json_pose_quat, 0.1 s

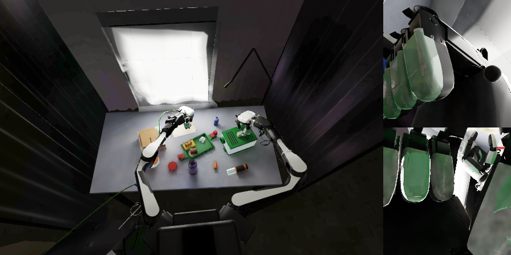R 475 -330 167, -23 65 -72, -96 -26 7, 34, tips 47 101 70, 48 42 73, 23 73 8, 36 71 -7, 49 71 -22. L 613 -13 76, -23 -46 -86, 92 -38 -4, 37, tips 27 -104 77, 27 -40 80, 18 -73 13, 35 -70 1, 50 -70 -13. Camera -133 8 1280, 51 -2 -86, -9 -100 -2
{"right": {"position": [0.475, -0.330, 0.167], "rotation": [0.199, -0.729, 0.574, 0.315], "gripper": 0.034, "thumb": [0.047, 0.101, 0.070], "index": [0.048, 0.042, 0.073], "middle": [0.023, 0.073, 0.008], "ring": [0.036, 0.071, -0.007], "little": [0.049, 0.071, -0.022]}, "left": {"position": [0.613, -0.013, 0.076], "rotation": [0.133, 0.799, 0.539, -0.231], "gripper": 0.037, "thumb": [0.027, -0.104, 0.077], "index": [0.027, -0.040, 0.080], "middle": [0.018, -0.073, 0.013], "ring": [0.035, -0.070, 0.001], "little": [0.050, -0.070, -0.013]}}

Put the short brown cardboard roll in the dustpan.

{"right": {"gripper": 0.040, "index": [0.048, 0.043, 0.073]}, "left": {"position": [0.594, -0.014, 0.088], "rotation": [0.053, 0.796, 0.548, -0.251], "gripper": 0.049, "thumb": [0.027, -0.105, 0.077], "index": [0.027, -0.039, 0.080]}}
